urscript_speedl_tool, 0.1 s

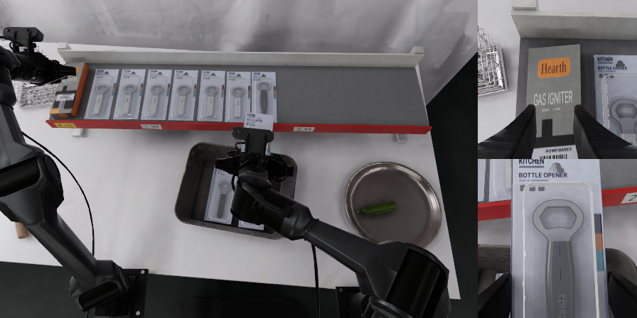R 29 680 303, 8 74 66, 99 0 -12, 68. L -477 667 533, 3 84 55, 100 -1 -3, 27. Camera 881, -1 92 40, 100 1 0

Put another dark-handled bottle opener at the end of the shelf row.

speedl(in_tool([0.067, 0.117, 0.060, -0.01, -0.36, -0.09]), a=5) # right
rq_move(96) # right
speedl(in_tool([0.000, 0.000, 0.000, 0.00, 0.00, 0.00]), a=5) # left
rq_move(186) # left
